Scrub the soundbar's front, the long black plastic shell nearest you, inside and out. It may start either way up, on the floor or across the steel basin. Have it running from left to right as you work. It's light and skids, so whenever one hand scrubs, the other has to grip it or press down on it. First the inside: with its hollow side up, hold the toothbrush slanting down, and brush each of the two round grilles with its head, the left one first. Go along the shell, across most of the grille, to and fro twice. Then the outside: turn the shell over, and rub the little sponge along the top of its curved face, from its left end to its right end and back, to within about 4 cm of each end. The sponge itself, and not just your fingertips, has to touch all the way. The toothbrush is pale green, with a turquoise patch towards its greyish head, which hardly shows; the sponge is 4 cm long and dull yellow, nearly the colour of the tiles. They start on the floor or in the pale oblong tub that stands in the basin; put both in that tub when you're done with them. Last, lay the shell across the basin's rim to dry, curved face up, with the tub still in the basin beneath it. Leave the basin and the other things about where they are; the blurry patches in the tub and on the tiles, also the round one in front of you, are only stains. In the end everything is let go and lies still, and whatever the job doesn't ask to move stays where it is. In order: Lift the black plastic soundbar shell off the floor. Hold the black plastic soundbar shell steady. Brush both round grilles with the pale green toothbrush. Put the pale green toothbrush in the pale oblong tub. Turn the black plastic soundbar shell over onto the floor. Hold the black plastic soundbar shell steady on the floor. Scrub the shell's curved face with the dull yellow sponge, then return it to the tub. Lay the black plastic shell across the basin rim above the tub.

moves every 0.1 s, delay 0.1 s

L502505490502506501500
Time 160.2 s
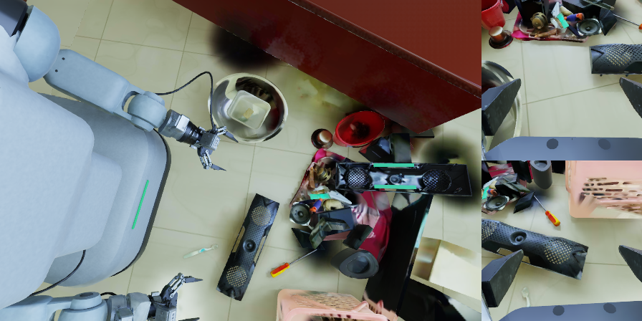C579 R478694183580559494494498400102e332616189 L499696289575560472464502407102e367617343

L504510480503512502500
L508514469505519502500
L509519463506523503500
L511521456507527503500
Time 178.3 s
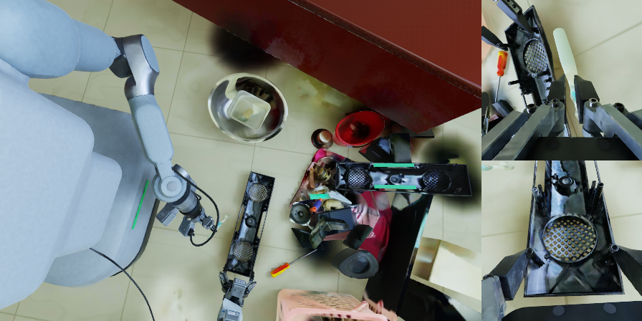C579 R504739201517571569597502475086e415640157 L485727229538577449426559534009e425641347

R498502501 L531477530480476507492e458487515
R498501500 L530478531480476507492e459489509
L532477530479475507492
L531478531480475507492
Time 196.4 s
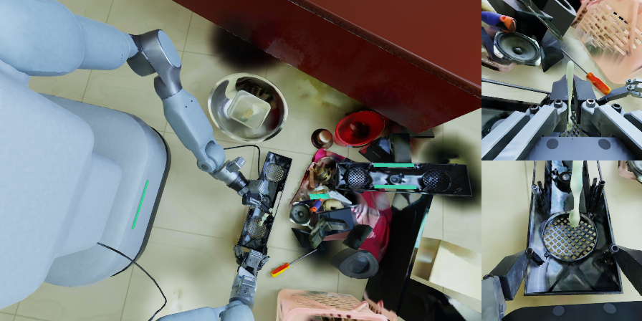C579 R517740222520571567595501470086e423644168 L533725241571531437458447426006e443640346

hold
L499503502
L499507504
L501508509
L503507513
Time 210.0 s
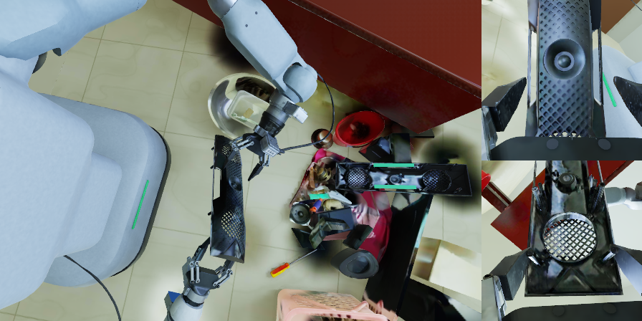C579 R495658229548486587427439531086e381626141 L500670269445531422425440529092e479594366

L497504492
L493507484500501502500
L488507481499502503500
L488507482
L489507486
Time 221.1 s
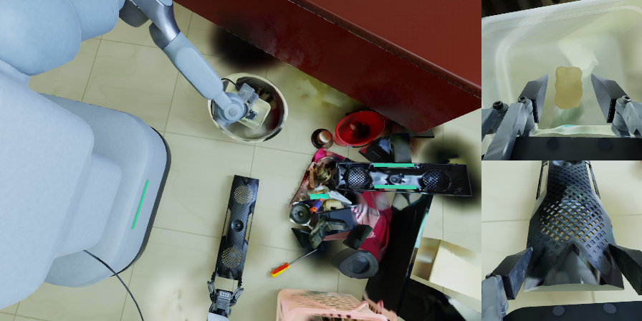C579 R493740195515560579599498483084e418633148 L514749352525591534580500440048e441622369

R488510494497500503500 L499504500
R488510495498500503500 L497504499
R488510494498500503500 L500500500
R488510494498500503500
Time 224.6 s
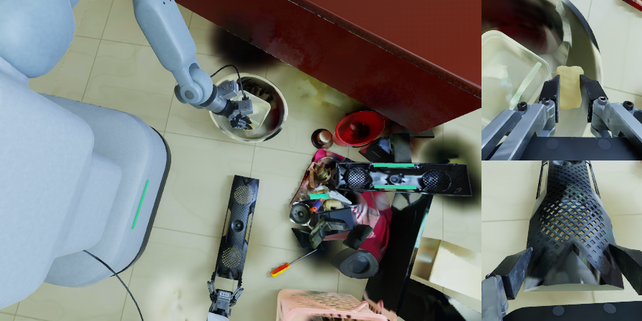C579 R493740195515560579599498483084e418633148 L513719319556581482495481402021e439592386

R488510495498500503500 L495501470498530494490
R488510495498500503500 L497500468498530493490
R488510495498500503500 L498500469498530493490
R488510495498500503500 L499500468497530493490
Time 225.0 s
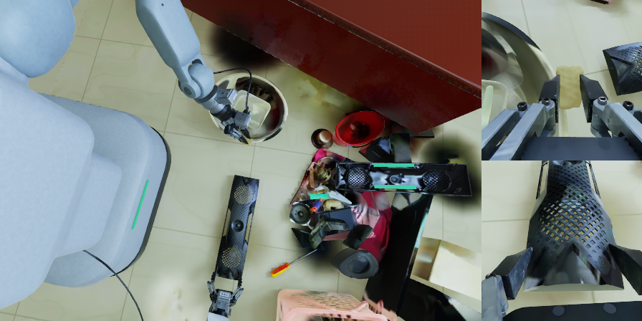C579 R493740195515560579599498483084e418633148 L511718304549574454451480415021e440593385

R488510495498500503500 L500500468497530492490e500518494
R488510495498500503500 L500500469497529492490e502522492
R488510495498500503500 L501500469497529493490
R488510495498500503500 L503499469497529492490
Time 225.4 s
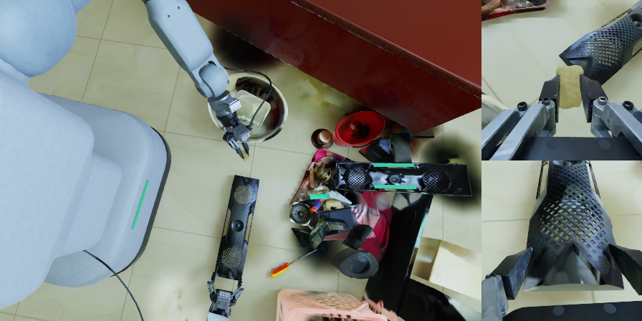C579 R493740195515560579599498483084e418634148 L509718290530567432417484447021e443600382

R488510495498500503500 L504499467497529492490
R488510495498500503500e495504503 L502502467497530492490
R488510495498500503500e494504504 L503502467496530492490
R488510494498501503500 L504506469497528492490
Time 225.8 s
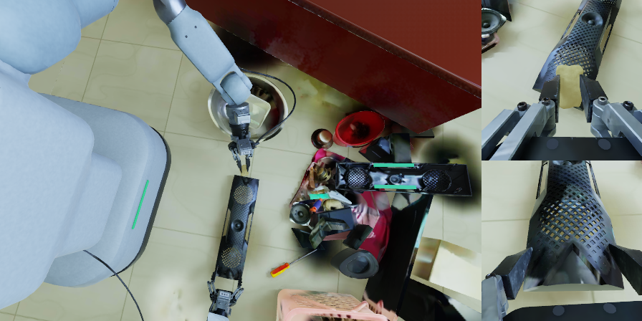C579 R493740195515560579599498483084e417634148 L507718275504561421401492490020e450611374

R488510495498501503500 L504510470497527493490
R488510495498500504500 L504520480498518495490
R488510495498500503500 L506529491500509497490
R486512493498500503500 L501529502501503500490e503519480
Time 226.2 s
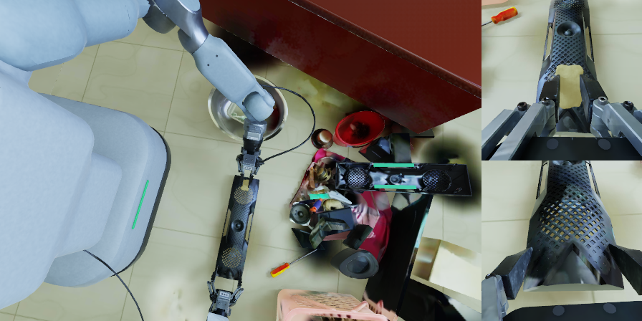C579 R493740195515560579598498483084e417634149 L508725266486559420402500518020e459621362

R484514493498500503500 L502521501e499515485
R484513493498500504500 L502516503
R484513493498500504500 L500515502
R485513493497500504500 L500509501
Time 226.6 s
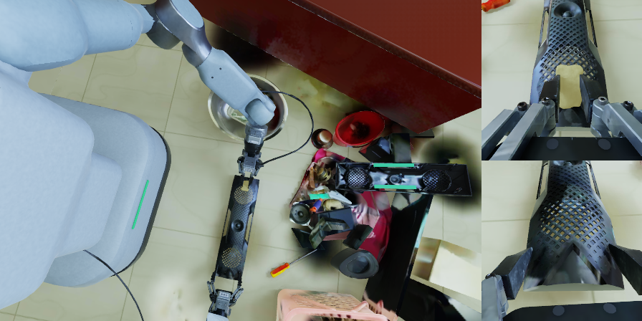C579 R493740195515559579599497483084e417634149 L508732266486559420402500518020e459626357

R485513493497500504500 L500504501
R484513493497500504500
R484513493497500504500
R484513493497500504500
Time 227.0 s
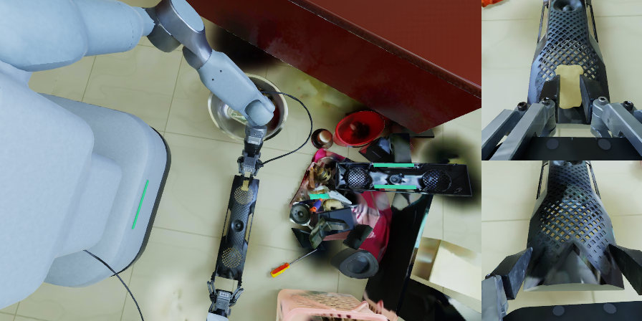C579 R493740195515559579599497483084e417634149 L508733266486559420402500518020e460627356

R484513493498500504500
R484513493498500504500
R485513493497500504500
R485513493497500504500
R484513493497500504500
R484513493497500504500 L500501500
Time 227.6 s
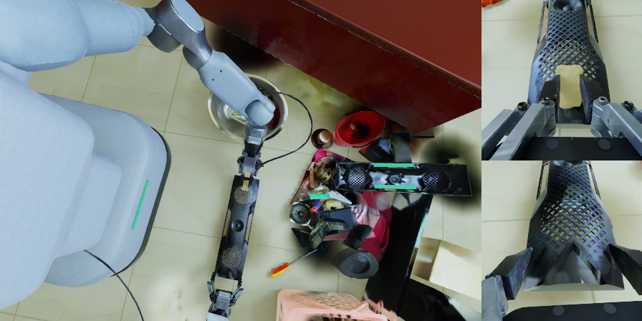C579 R493740195515559579599497483084e417635149 L508733266485559420402500518020e460627356

R484513493497500504500 L499503499500501499490
R485513493497500504500 L499503497
R484513493497500504500 L499502495
R484513493497500504500 L497499485
R484513493498500504500 L494496477499500501490
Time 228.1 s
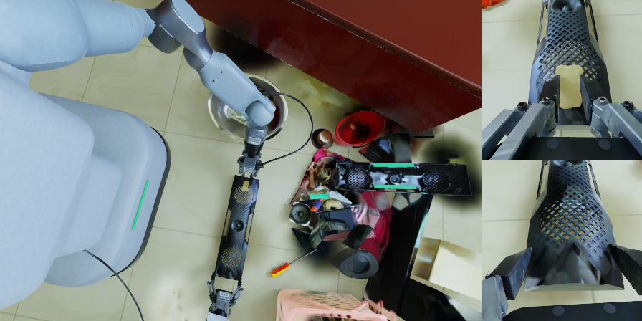C579 R493740195515560579598497483084e417634149 L509733265486559421402501518021e460628355

R484513493498500504500 L490493466
R485513493497500504500 L490494464
R485513493497500504500 L493496473499500500490
R484513493497500504500 L492499472498500501490
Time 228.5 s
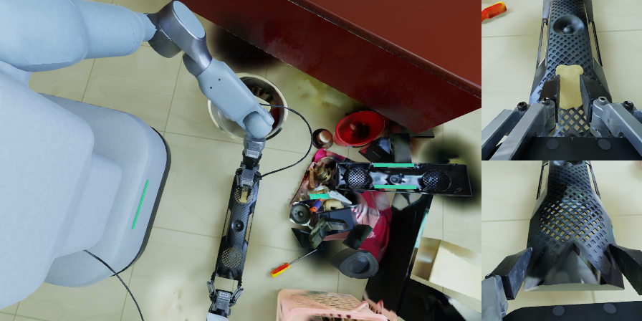C579 R493740195515559579598497483084e417635149 L506731251485557420402501519021e460630352

R484513493497500504500 L492502470
R484513493497500504500 L493501473
R484513493497500504500 L491500472499500500490
R484513493498500504500 L490499468
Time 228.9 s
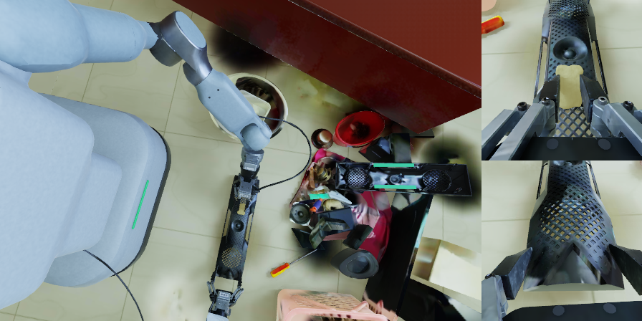C579 R493740195515559579598497483084e417634149 L505731242486556419402501518021e460632348

R484513493498500504500 L489498471
R485513493497500504500 L490499473499501501490e496511486
R485513494497500504500 L490499467e496513482
R485513494497500504500 L490496466497500501490
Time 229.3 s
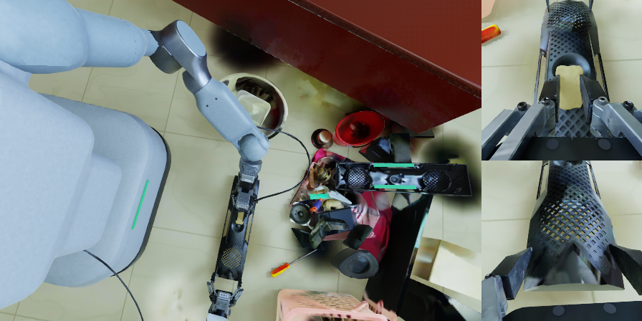C579 R493740194516560579598497483085e417634149 L503731230485556419402501518021e460636343

R484513496498500504500 L488497467
R484513497498500504500 L495504472499499501490
R484513497498500504500 L494502473
R484513496498500504500 L495504474
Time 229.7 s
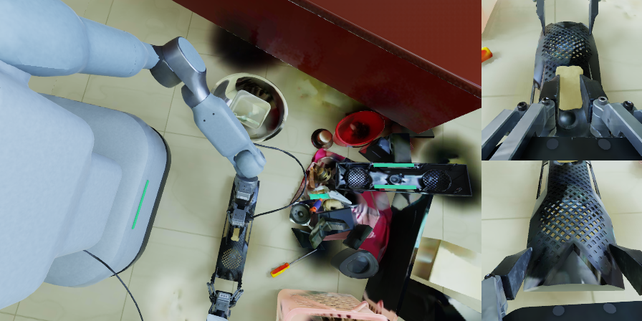C579 R493740194516560579598497483085e417634149 L498730217484553417402500519021e460640336

R484513496498500504500 L496507472
R484513497498500504500 L494504473
R484513497498500504500 L493505475499500501490
R484513496498500504500 L495506472
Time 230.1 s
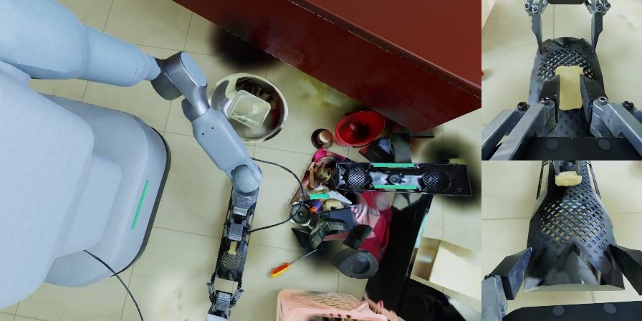C579 R493740194516560579598497483085e417634149 L497731206484552416402500519021e460642328

R484513496498500504500 L495504475
R484513497498500504500 L494505476500500500490
R484513497498500504500 L496508472
R484513496498500504500 L495506476
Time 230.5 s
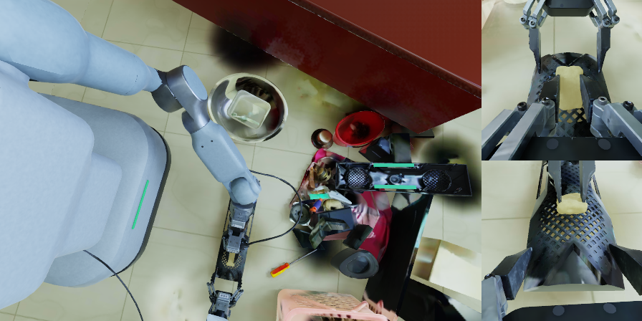C579 R493740194516560579598497483085e417634149 L495732194484551415402501519021e461644320

R484513496498500504500 L493507478500500501490
R484513497498500504500 L495510474499499501490
R484513497498500504500 L496508480
R484513496498500504500 L496508487
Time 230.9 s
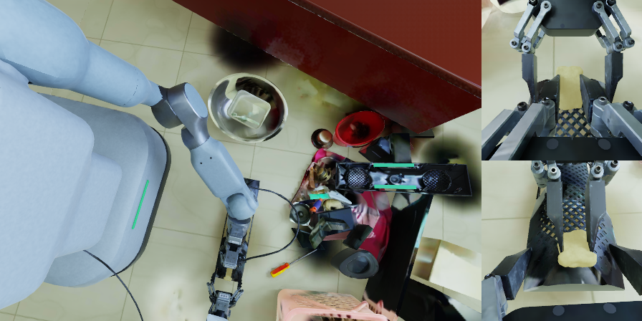C579 R493740194516560579598497483085e417634149 L492733183484549414402500519021e461646310

R484513496498500504500 L499508486
R484513497498500504500 L500506500
R484513497498500504500 L502503520
R484513496498500504500 L507502536
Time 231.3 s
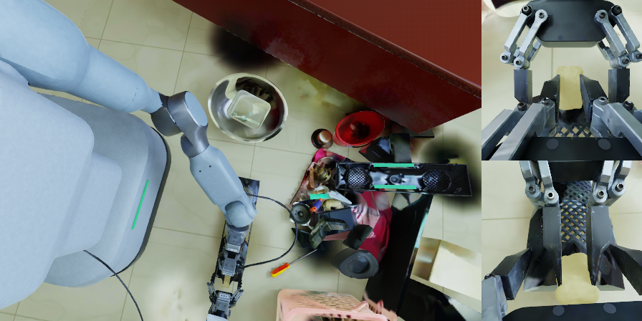C579 R493740194516560579598497483085e417634149 L492733182484549414402501519021e461645309

R484513496498500504500 L508501540500500501490e504495532
R484513497498500504500 L506502531e504495524
R484513497498500504500 L505503531
R484513496498500504500 L506502536
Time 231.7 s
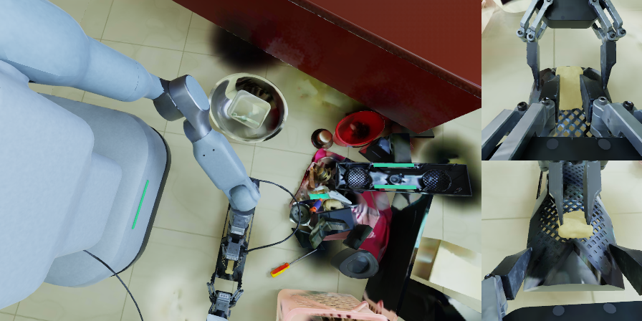C579 R493740194516560579598497483085e417634149 L494732193483548414402501519021e462644318

R484513496498500504500 L505502533
R484513497498500504500 L505503532
R484513497498500504500 L505503536
R484513496498500504500 L506503533
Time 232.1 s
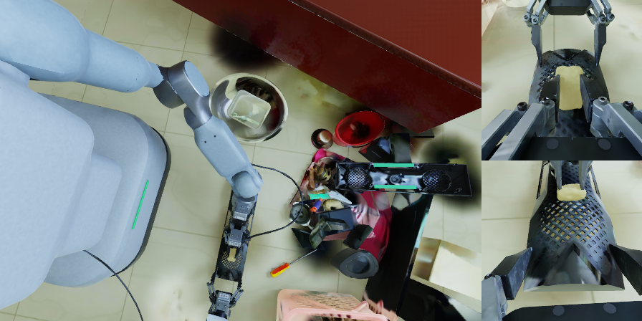C579 R493740194516560579598497483085e417634149 L497731206483548414402500520021e462642327

R484513496498500504500 L506503532500499500490
R484513497498500504500 L505502536
R484513496498500504500 L505505532
R484513496498500504500 L506506533
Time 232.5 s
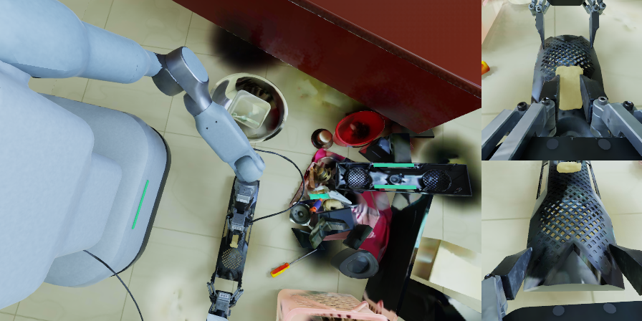C579 R493740194516560579598497483085e417634149 L499730217484547413402501519021e461640334

R484513496498500504500 L505506536
R484513496498500504500 L506506534
R484513496498500504500 L506506533
R484513496498500504500 L505506538
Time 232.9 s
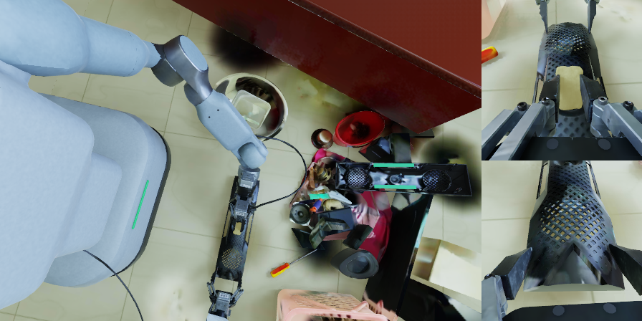C579 R493740194516559579598497483085e417634149 L501730227483547413402501520021e461637339

R484513496498500504500 L506507534
R484513496498500504500 L506508533
R484513496498500504500 L505508538501499501490
R484513496498500504500 L506506534e494498508
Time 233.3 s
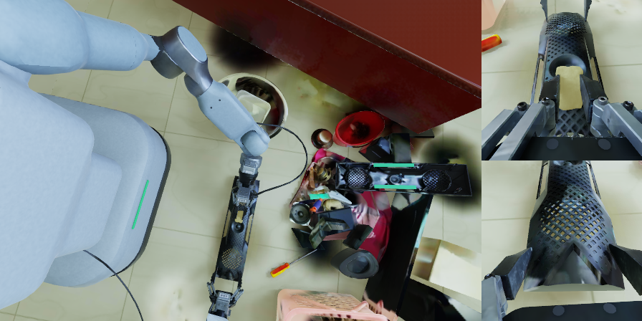C579 R493740194516559579598497483085e417634149 L503731240483546413402501520021e460636343

R484513496497500504500 L507507533e494499506
R484513496497500504500 L506507535
R484513495498500504500 L507508533
R484513495498500504500 L505507529
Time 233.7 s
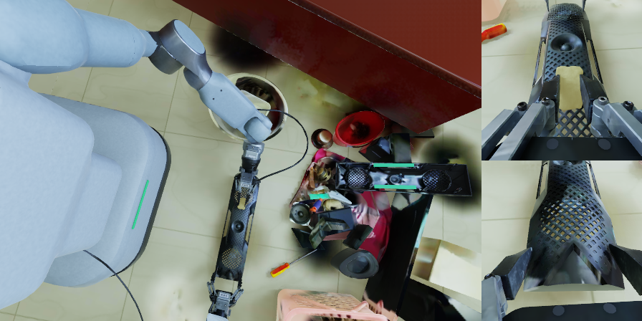C579 R493740194516560579598497483085e417634149 L506732251484546413402501519021e459635346

R484513495498500504500 L504506526
R484513495498500504500 L505507527
R484513495498500504500 L504506522
R484513495498500504500 L502504515
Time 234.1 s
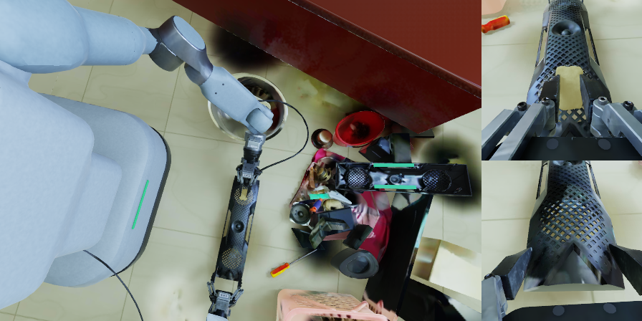C579 R493740194516559579598497482085e417634149 L507732258483546413402501519021e459634347

R484513495497500504500 L502504514
R484513495497500504500 L502503513e496503499
R484513495498500504500 L502503513e495503499
R484513495498500504500 L502503510
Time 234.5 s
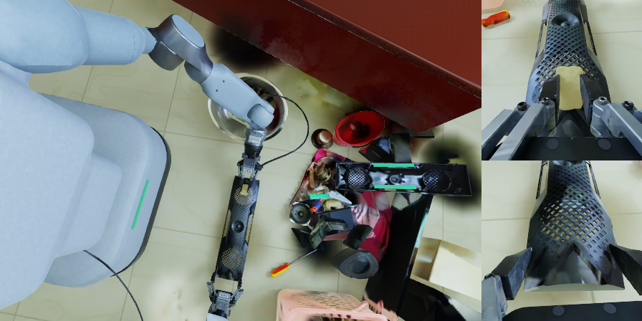C579 R493740194516560579598497482085e417634149 L508733263484547413402501519021e459634347

R484513495498500504500 L501503508
R484513495498499505500 L501503509
R484513495498499505500 L502503508
R484513495497500504500 L501502506
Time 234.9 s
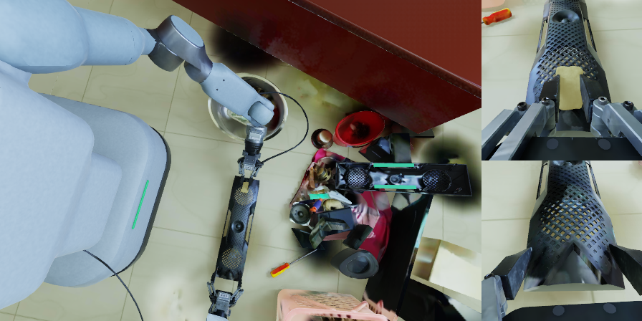C579 R493740194515559579598497483085e417634149 L508733264483547413402501519021e459634347

R484513495497500504500 L501502504
R484513496498500504500 L500502504
R484513496498500504500 L500502504
R484513495498500504500 L500500500500500500490
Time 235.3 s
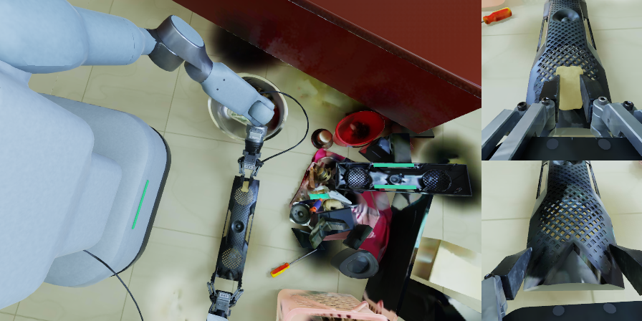C579 R493740194516559579598497483085e417634149 L508733265483547413402501519021e459634347

R484513495498500504500
R484513496498500504500
R484513496497500504500
R484513495497500504500
R484513496498500504500
R484513496498500504500
R484513495498500504500
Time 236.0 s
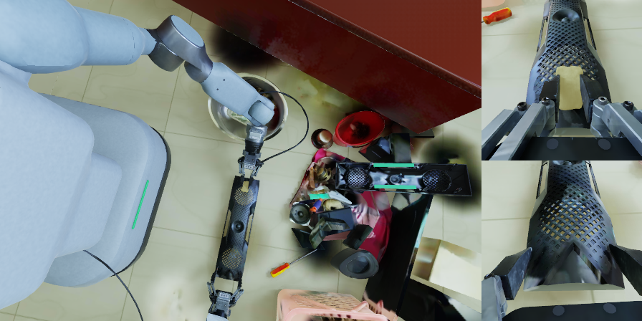C579 R493740194516560579598497482085e417634149 L508733265483547413402501519021e457632350

R484513495498500504500
R484513496498500504500
R484513496498500504500
R484513496498500504500
R484513496498500504500 L500487500502496501490
R484513496498500504500 L500474500503493501490
R484513495498499504500 L502461515505485502490
R484513495498499504500 L504455526508478504490
R484513495497500504500 L502469549511475505490
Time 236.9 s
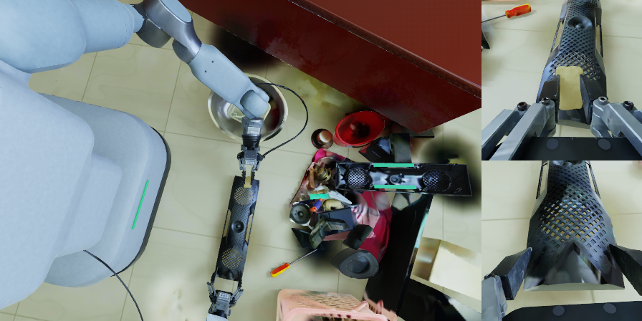C579 R493740194516559579598497483085e417634149 L511723274502556417400495495021e449622365

R484513495497500504500 L503479554510474505490
R488507497498500503500 L503494563511474506490
R491501498 L506500567511474506490e477462525
R494495499499499501500 L507505568510474506490e481469518
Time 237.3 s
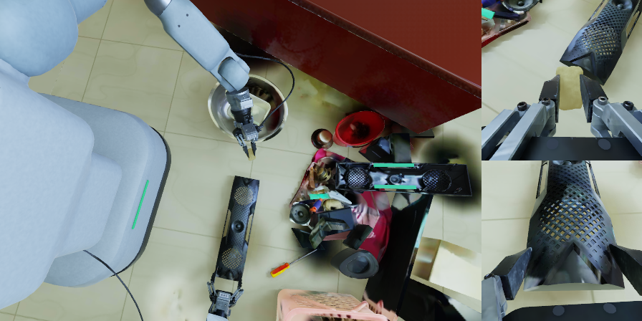C579 R493740194515560578598498482084e416634148 L516719300527569433411492456021e438604381

R499489500501499500500 L507508569510475506490
R502475497 L509512570511475505490
R502465492 L509514569511475505490
R499450487 L506522564510477506490
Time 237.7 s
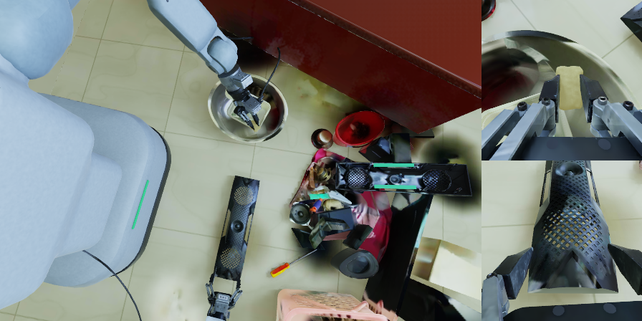C579 R492732193514560579599499483083e412630143 L519723330542580458434495425021e433596385

R497440488 L508529563510478505490
R498443489 L506538539506486503490e488534488
R499451492 L503544516502494501490e490544481
R498466496 L503536504500497500490
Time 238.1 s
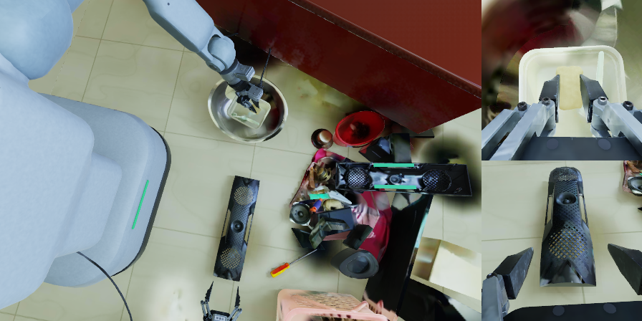C579 R491711188515560579599499483083e404622134 L521738345544586474450499413021e431603382

R498476495 L503526505
R498488498 L503518502
R499495499 L501516500
L501509500500500500520
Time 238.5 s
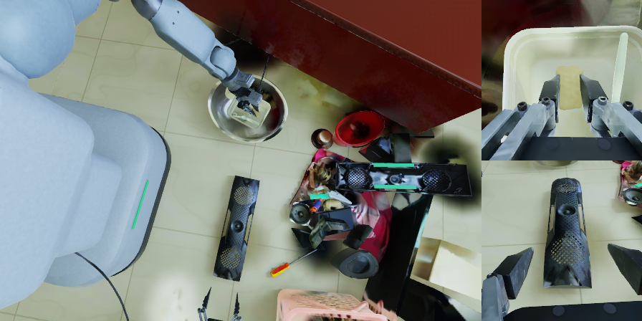C579 R491705187514560579599498483083e401618131 L521747347545586475451500413021e430612378

L502502500500500500520
L502499499500500500516
L501499498500500500505
hold
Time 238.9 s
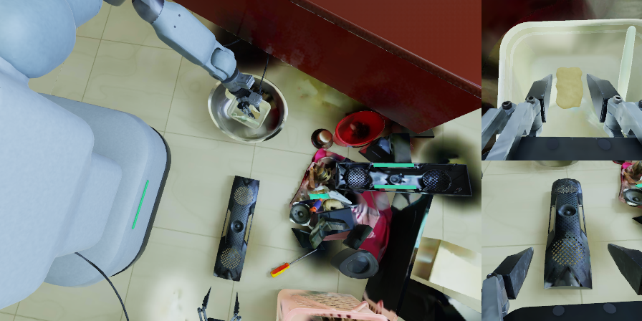C579 R491704187514560579599498483083e401618131 L521748347545586475451500413039e430612378

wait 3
L500487500
L500475500
L501454499
L499441495
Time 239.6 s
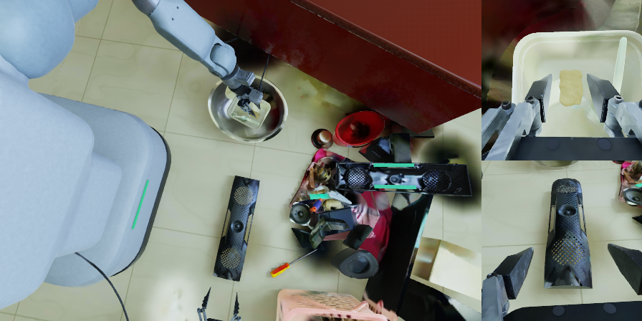C579 R491704187514560579599498483083e401618131 L521738348545586476452500412039e431605381

L495449469499510499507
L488465441499518500507
L483479426499521501511
L486484425499522500508
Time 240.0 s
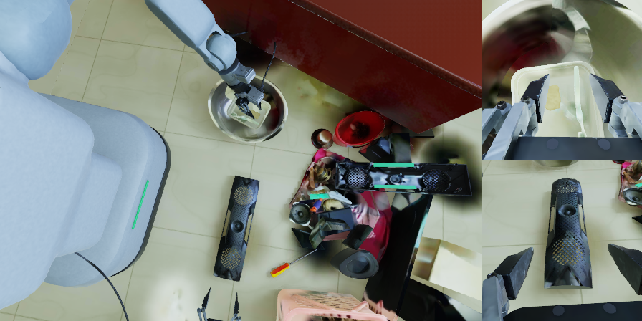C579 R491704187514560579599498483083e401618131 L518722331539587469436501423047e433594386

L488487424498522500512e503522492
L488490426499522500509e504528489
L490490426499522500512
L490490425499522500508
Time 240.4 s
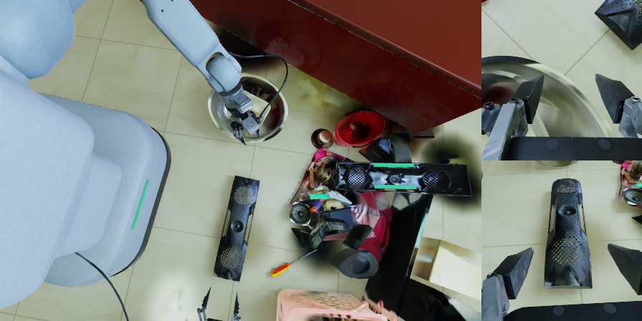C579 R491704187514560579599498483083e401618131 L513719303526587458415501448060e436602382

L490490426498522499512
L489490426498522500509
L489492427499522500513
L490491426499522499509
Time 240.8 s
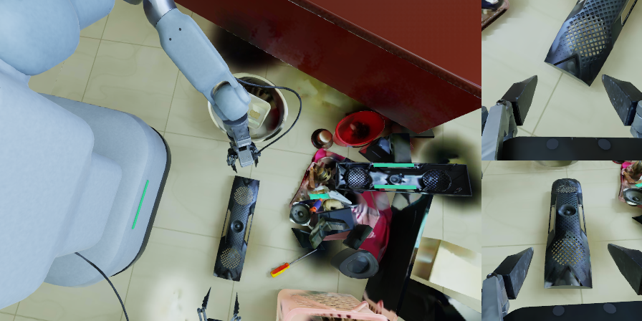C579 R491704187514560579599498483083e401618131 L508716274512586451403500477074e446614373

L489495428500522500512
L489498429500522500508
L491507432500521500512
L491516436500521500508
